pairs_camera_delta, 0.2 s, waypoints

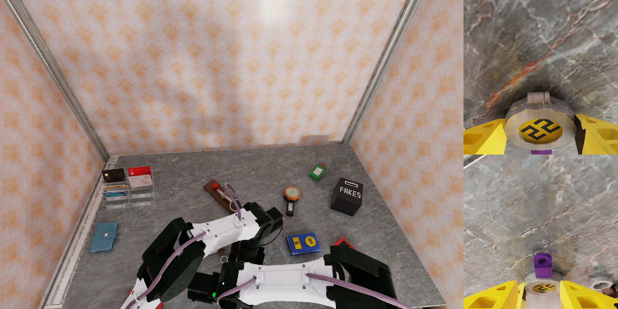R 20 388 669, 10 43 90, -93 -27 23, 30. L 41 359 741, -9 81 58, 94 26 -21, 47. Camera 800, -1 -69 -72

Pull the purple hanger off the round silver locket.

R: position x=+7 y=+1 z=+0 rotation rx=+0.0 ry=+1.0 rz=-1.7 grip=-1 | L: position x=+10 y=+3 z=-1 rotation rx=+0.6 ry=+1.8 rz=-0.9 grip=-11
